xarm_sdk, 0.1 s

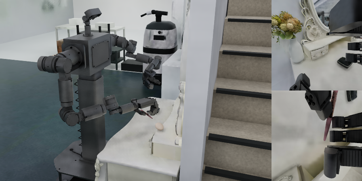R 433 -38 98, 9 22 -97, -88 -44 -18, 9, tips -60 -81 123, -61 -97 122, -34 -107 114, -6 -90 64. L 352 428 163, 83 -4 -55, 4 -99 13, 112, tips -60 53 145, -86 178 129, -65 205 125, -11 105 32. Camera 942 -1679 892, -32 88 -34, 94 34 0
right.set_servo_cartesian([433.0, -38.3, 97.6, -169.5, 8.6, -61.7])
right.set_gripper_position(63)
right.move_thumb(-60.5, -80.9, 123.1)
right.move_index(-61.1, -97.4, 121.9)
right.move_middle(-34.5, -106.7, 114.1)
right.move_ring(-5.6, -90.1, 64.2)
left.set_servo_cartesian([351.8, 428.4, 162.7, 166.9, -55.5, 13.2])
left.set_gripper_position(741)
left.move_thumb(-60.1, 53.3, 144.7)
left.move_index(-86.1, 177.8, 129.5)
left.move_middle(-65.2, 205.3, 125.2)
left.move_ring(-11.1, 104.7, 32.3)

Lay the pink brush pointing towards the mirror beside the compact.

right.set_servo_cartesian([438.1, -13.3, 75.9, -170.0, 3.6, -58.7])
right.set_gripper_position(59)
right.move_thumb(-60.1, -80.3, 123.6)
right.move_index(-61.3, -98.1, 122.5)
right.move_middle(-34.4, -106.6, 113.9)
right.move_ring(-5.6, -90.0, 63.7)
left.set_servo_cartesian([351.9, 428.5, 162.6, 166.9, -55.5, 13.2])
left.set_gripper_position(757)
left.move_thumb(-60.0, 53.6, 144.6)
left.move_index(-85.6, 177.0, 129.6)
left.move_middle(-64.8, 204.6, 125.4)
